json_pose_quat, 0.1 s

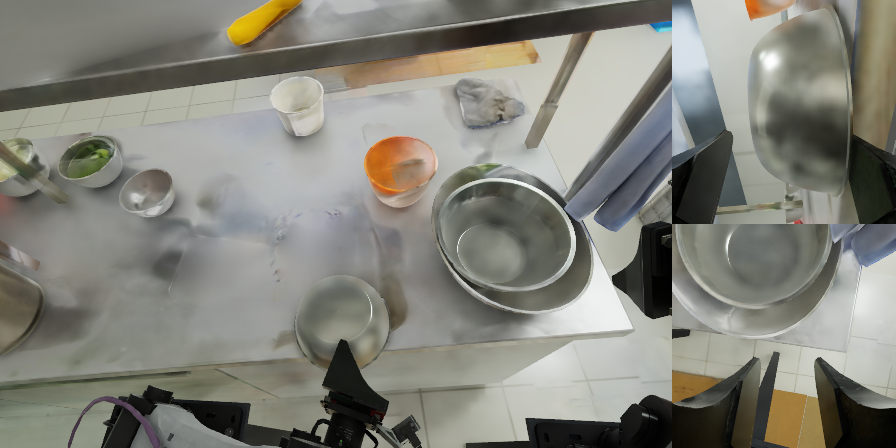R 193 -315 256, 68 18 -71, 26 -97 0, 43. L 125 61 48, 96 -27 -8, -6 8 -100, 87. Camera -5 -8 708, 51 13 -85, 6 -99 -12
{"right": {"position": [0.193, -0.315, 0.256], "rotation": [0.050, -0.915, -0.121, -0.380], "gripper": 0.043}, "left": {"position": [0.125, 0.061, 0.048], "rotation": [0.426, -0.427, 0.597, -0.529], "gripper": 0.087}}

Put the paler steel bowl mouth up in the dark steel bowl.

{"right": {"position": [0.192, -0.315, 0.256], "gripper": 0.044}, "left": {"position": [0.148, 0.063, 0.088], "rotation": [0.443, -0.460, 0.573, -0.515], "gripper": 0.086}}
